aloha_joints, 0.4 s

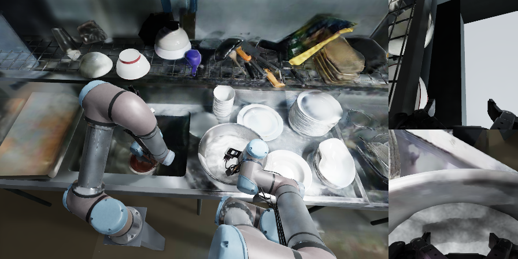R joints 74 -115 157 -138 -85 -42, 274 -214 32, 12 6 -99, -45 89 0, 88. L joints 66 -47 130 -165 63 -64, 535 339 306, 30 36 88, -95 1 32, 87. Camera -131 -24 1002, 55 4 -83, 6 -100 -1
[1.149, -0.822, 2.264, -2.879, 1.095, -1.113, 0.99, 1.298, -1.998, 2.735, -2.403, -1.480, -0.730, 1.00]

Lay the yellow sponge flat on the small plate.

[1.149, -0.822, 2.264, -2.879, 1.095, -1.113, 1.00, 1.302, -1.919, 2.765, -2.512, -1.484, -0.720, 0.95]
